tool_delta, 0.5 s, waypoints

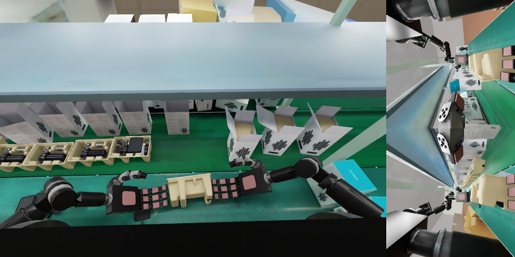R 165 735 314, -65 15 74, -64 42 -65, 117, tips -38 84 167, 70 207 223, 69 229 194, 67 252 165. L -183 737 267, 42 10 90, -79 -46 42, 117, tips -33 -92 163, 56 -213 207, 55 -234 178, 52 -257 149. Base. Camera 938, 1 79 61, 100 -1 0

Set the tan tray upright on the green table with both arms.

R495503496t500500499i503499499m503499499r503499499 L495499497500500500499t501499499i500500500m501500500r500500500 B500500500
